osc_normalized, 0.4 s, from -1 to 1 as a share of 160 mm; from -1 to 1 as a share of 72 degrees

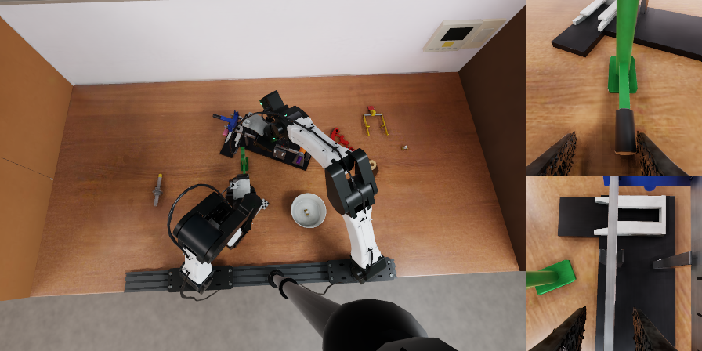R 446 50 76, 17 45 -88, 92 -40 -3, 32. L 308 117 17, 86 3 -50, 3 -100 -1, 41. Camera 29 56 949, 31 -2 -95, -5 -100 0

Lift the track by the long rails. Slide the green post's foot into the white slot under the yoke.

[0.001, 0.000, 0.001, 0.003, -0.001, 0.001, 0.27, 0.004, 0.002, -0.001, 0.001, 0.001, 0.004, 0.05]
